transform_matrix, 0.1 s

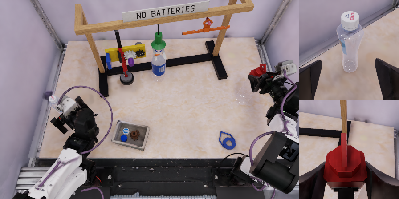R 365 -394 219, 96 27 -6, 27 -96 0, 56. L 235 396 165, 63 77 -10, 78 -63 1, 87. Camera -157 16 960, 49 4 -87, 1 -100 -4
right matrix: 0.060 0.274 0.960 0.365 0.015 -0.962 0.274 -0.394 0.998 -0.002 -0.061 0.219; gripper: 0.056
left matrix: 0.058 0.778 0.626 0.235 0.084 -0.628 0.774 0.396 0.995 0.007 -0.102 0.165; gripper: 0.087

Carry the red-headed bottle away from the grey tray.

right matrix: 0.063 0.277 0.959 0.365 0.012 -0.961 0.276 -0.394 0.998 -0.006 -0.064 0.216; gripper: 0.015
left matrix: 0.058 0.777 0.627 0.236 0.084 -0.629 0.773 0.395 0.995 0.008 -0.102 0.165; gripper: 0.088
